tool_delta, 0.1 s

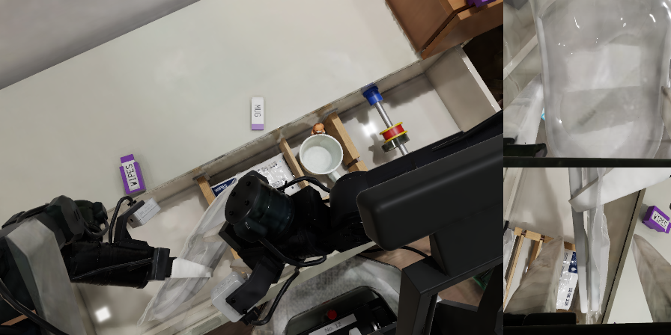R -40 600 -12, -61 78 -11, -65 -43 63, 58. L -98 651 -49, 79 59 -15, 61 -79 11, 86. Camera 762, 0 98 19, 100 0 0

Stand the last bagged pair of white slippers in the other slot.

R501494505502500499501 L500500500500500500460
